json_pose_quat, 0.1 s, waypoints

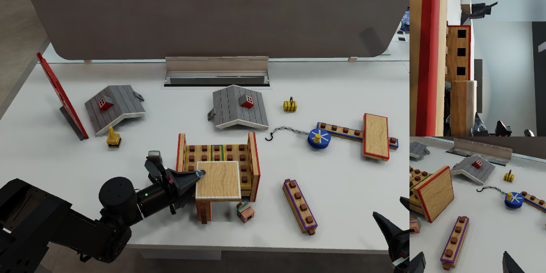R 239 -301 214, 84 44 -31, 46 -89 -1, 60. L 360 37 131, 51 -86 0, 0 0 100, 16. Camera -1 -1 701, 64 4 -77, 2 -100 -3
{"right": {"position": [0.239, -0.301, 0.214], "rotation": [0.142, -0.787, -0.190, -0.569], "gripper": 0.060}, "left": {"position": [0.360, 0.037, 0.131], "rotation": [0.681, 0.683, 0.188, 0.185], "gripper": 0.016}}

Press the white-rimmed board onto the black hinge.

{"right": {"position": [0.239, -0.300, 0.213], "rotation": [0.142, -0.787, -0.193, -0.568]}, "left": {"position": [0.359, 0.037, 0.137], "rotation": [0.679, 0.685, 0.188, 0.185], "gripper": 0.000}}
